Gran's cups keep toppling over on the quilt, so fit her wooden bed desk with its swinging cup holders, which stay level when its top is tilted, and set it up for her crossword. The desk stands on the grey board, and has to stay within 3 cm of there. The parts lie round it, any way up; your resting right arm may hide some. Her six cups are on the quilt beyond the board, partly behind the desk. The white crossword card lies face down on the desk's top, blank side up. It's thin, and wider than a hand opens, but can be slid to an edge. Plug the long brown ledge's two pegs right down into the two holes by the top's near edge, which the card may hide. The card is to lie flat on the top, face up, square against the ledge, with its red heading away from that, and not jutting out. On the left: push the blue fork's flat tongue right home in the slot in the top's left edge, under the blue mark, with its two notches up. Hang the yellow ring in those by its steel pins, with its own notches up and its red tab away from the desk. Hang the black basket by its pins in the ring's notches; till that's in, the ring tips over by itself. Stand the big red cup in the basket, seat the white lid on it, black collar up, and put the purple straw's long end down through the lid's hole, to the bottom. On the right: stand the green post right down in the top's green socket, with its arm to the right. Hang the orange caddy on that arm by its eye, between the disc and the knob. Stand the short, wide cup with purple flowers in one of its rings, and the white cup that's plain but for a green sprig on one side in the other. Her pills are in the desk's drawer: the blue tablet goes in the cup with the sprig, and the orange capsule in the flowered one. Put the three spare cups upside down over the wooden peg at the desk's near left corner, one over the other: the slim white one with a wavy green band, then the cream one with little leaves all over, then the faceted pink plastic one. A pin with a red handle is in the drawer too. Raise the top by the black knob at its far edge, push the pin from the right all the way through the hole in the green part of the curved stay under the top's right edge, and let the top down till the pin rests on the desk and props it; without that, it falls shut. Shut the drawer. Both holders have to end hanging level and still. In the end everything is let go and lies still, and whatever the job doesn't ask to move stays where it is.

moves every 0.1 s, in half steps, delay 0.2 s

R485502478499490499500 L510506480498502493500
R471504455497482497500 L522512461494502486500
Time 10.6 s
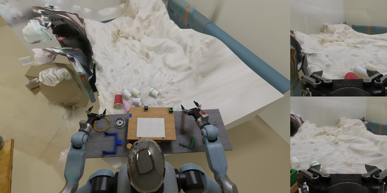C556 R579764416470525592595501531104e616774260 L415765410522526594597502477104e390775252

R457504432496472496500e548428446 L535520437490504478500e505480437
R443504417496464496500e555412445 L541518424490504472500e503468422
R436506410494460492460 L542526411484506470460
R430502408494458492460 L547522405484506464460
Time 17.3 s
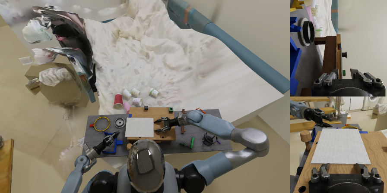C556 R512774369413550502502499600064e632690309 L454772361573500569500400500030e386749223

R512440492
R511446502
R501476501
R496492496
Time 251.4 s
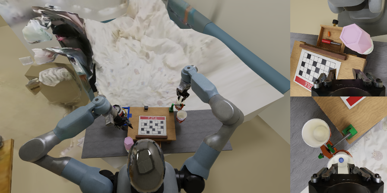C556 R566758414493600497425497566023e598662332 L475754356544589490412541476040e374686304

R459402468504498522500
R455408452508490518500e521462438
R443430425509476508500e516458431
R448450411510468498500 Le503488497
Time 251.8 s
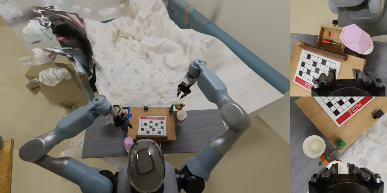C556 R558740408477597498427484566023e603659324 L475754356544589490412541477040e374686304

R442480397507460493500 Le503486497
R439498394507456490500
R440522393504454490500
R443532393502454489500
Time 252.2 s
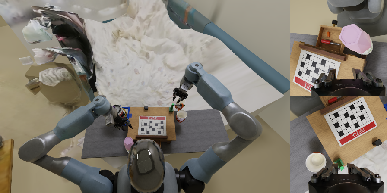C556 R546735387482598498410485541023e605652312 L475754356544589490412541476040e374685304

R448546397497456489500
R448552399494458489500
R449562404491460489500
R451568405489462488500
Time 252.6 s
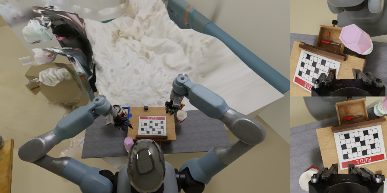C556 R537742371490599494402491516023e604650311 L475754356544589490412541477040e374685304

R452574409487464488500
R453574412484464491500e466514559
R456578415483466492500e466526571
R456580417483468492500
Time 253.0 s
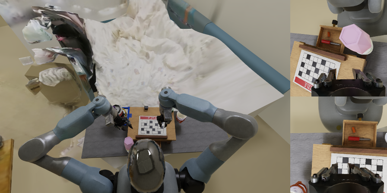C556 R527755353500599485400499491023e597650318 L475754355544589490412541477040e374685304

R457578422480470493500
R459576426480474493500 Le503490497
R467564441483478495500e459554576 Le503488497
R473552452486482498500e474560568
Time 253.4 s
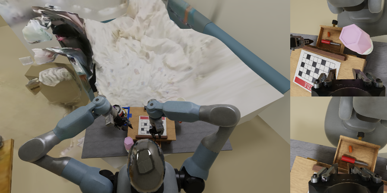C556 R518771339509596473404501471023e587655332 L475754355544589490412541477040e374684304

R483528471492492500500
R492510491
hold
hold
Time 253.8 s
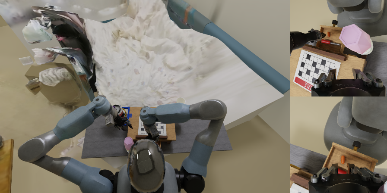C556 R515778333513594468407500464023e582662341 L475754355544589490412541477040e375683303

hold
R500520492500504500500
R502538483500508500500
R509546475499506499500
R509542478e513542525
R508530483e514542523
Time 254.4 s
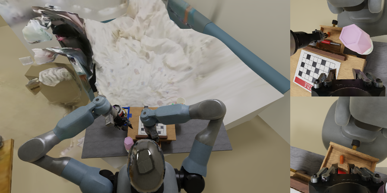C556 R514784331511594469405500468023e583665343 L475754355544589490412541477040e375683303

R503520484
R501510493497500500494
R500504497497500500494
R500500500500500500488
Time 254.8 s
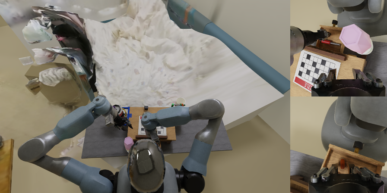C556 R515788328511594468405501468021e584670346 L475754355544589490412541477040e375683303

R503500500500500500490
R503500500500500500491
R501500499500500500494
R501500499500500500495
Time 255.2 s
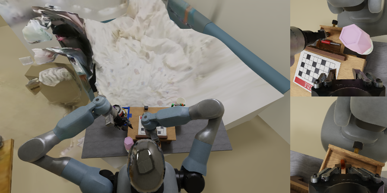C556 R515788329511594468405500468009e584670346 L475754355544589490412541477040e375683303

R501500499500500500495
R503500500500500500495
R501476501500500500504
R501454501
R497442503
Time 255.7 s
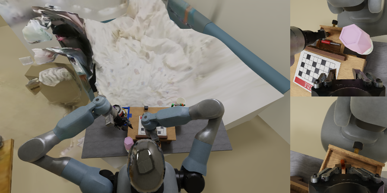C556 R516787328512594467405501468009e584669345 L475754355544589490412541477040e375683303

R499444504
R499466504
R499488504
hold
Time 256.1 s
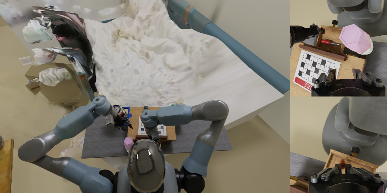C556 R515777328511594468405500468009e586664341 L475754355544589490412541477040e375683303

hold
R511480515504508501500 L505478491497488500500
R520464529508516500500 L510456482496478502500
R532450548514526499500 L518436473495464503483
R543444560516530501500 L526426465490454505483
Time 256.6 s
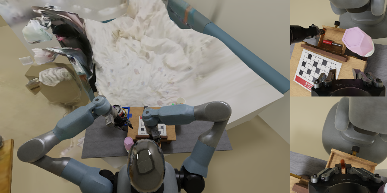C556 R518772332509595470403502476009e592662335 L477749353545589492415540464038e375680301

R554444572516534501500 L532438456488450508488
R557448578516536501500e547476432 L536454454486450509500
R560456583514536499500e535474437 L539486457485454511500
R563458586515534498500 L540508461487456512500
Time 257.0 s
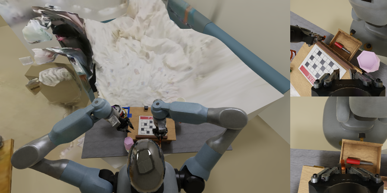C556 R527763344504597478400503496009e601659326 L483738345543590498431531435024e377674297

R566466586513534498500 L540536464488458513500
R567472587514536499500 L542552468489460515500
R570480590511536499500e508484467 L542574474492462517500
R570482587511536499500e497476470 L541588478495462517500e594416533
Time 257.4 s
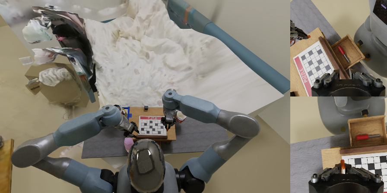C556 R542756362500599488403503523009e607656316 L493745338534594503457519412024e388661300

R577490588511536497500 L540598479500462518500e635384511
R578498583511536497500 L528600493504460522500
R576512577510536498500 L521594497505466521500
R573522568508536500500e493492499 L521584500505470518500e653446530
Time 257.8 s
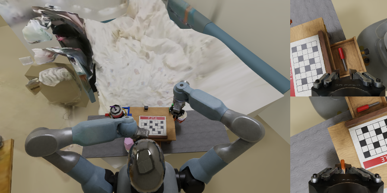C556 R555754377500600495410503543009e609655312 L502762336523597510480515403024e408647305

R562530548506530500500e486488501 L518568500504476514500e642458512
R554530532504526496500 L514552505505482512500
R526518516501514499500 L509526508505490507500
R509508505 L504508504e524494497
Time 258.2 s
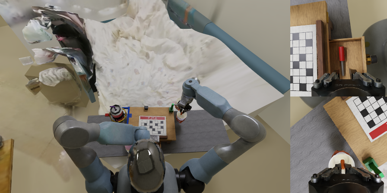C556 R568759388500600499422501562009e609655312 L506777336510598516497517401024e434638309

L504498501
hold
hold
hold
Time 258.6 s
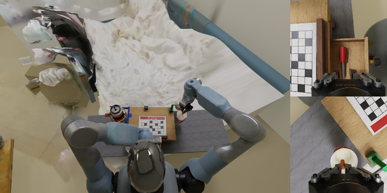C556 R569760388500600499422501563009e609656313 L506777336510598517497517402024e439637309

R494516500
R489530501
R493540496
R497540497
R500542497
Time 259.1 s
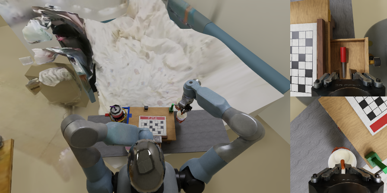C556 R567764389499600500423500563009e609657315 L506777336510598517497517402024e439636309

R501542496
R500538494
R501530496
R500522497
